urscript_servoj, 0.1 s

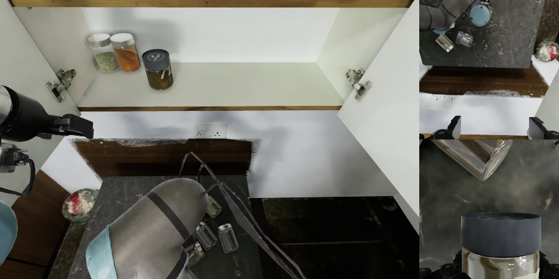R joints 136 -29 107 -168 -90 -21, 282 250 76, -1 0 -100, -92 38 1, 85. L joints 72 -127 111 -103 -81 -16, 375 299 785, 50 0 -87, -1 100 -1, 87. Camera 77 -2 1115, 65 -2 -76, -2 -100 1
servoj([2.3818, -0.4978, 1.8646, -2.9272, -1.5713, -0.3643]) # right
rq_move(7) # right
servoj([1.2552, -2.2084, 1.9434, -1.8021, -1.4221, -0.2825]) # left
rq_move(2) # left

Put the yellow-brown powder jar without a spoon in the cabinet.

servoj([2.3829, -0.6549, 1.9287, -2.8372, -1.5739, -0.3632]) # right
rq_move(82) # right
rq_move(0) # left
